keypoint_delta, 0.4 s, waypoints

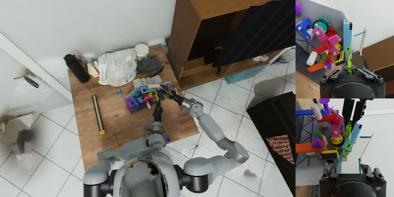R 83 1068 493, -81 -4 59, 7 -100 3, 60. L 63 1064 393, 7 24 97, 44 -88 18, 10. Camera 1264, -1 93 36, 100 1 0

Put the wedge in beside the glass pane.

R493490497505470503494550497 L500500500496508498504492502
